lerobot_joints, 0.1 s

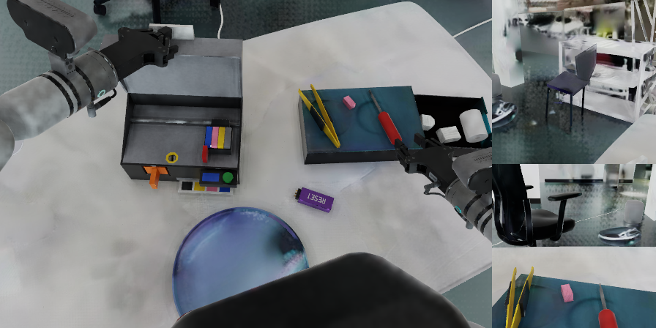R joints -36 79 -117 -112 -60 13 103, 304 -390 111, 87 -6 -49, -5 -100 3, 36. L joints -49 -98 99 70 98 39 -144, 555 -16 276, 58 -74 -34, -79 -62 0, 0. Camera 101 10 725, 40 -14 -91, -34 -94 0
{"right_j1.pos": -36.5, "right_j2.pos": 78.8, "right_j3.pos": -117.3, "right_j4.pos": -112.3, "right_j5.pos": -60.4, "right_j6.pos": 13.0, "right_j7.pos": 103.1, "right_grip.pos": 56, "left_j1.pos": -48.7, "left_j2.pos": -98.3, "left_j3.pos": 98.9, "left_j4.pos": 69.7, "left_j5.pos": 98.1, "left_j6.pos": 38.6, "left_j7.pos": -143.7, "left_grip.pos": 0}

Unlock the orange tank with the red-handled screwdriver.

{"right_j1.pos": -32.0, "right_j2.pos": 79.6, "right_j3.pos": -119.0, "right_j4.pos": -109.4, "right_j5.pos": -58.8, "right_j6.pos": 14.7, "right_j7.pos": 102.4, "right_grip.pos": 55, "left_j1.pos": -48.7, "left_j2.pos": -98.3, "left_j3.pos": 98.9, "left_j4.pos": 69.7, "left_j5.pos": 98.1, "left_j6.pos": 38.6, "left_j7.pos": -143.7, "left_grip.pos": 0}
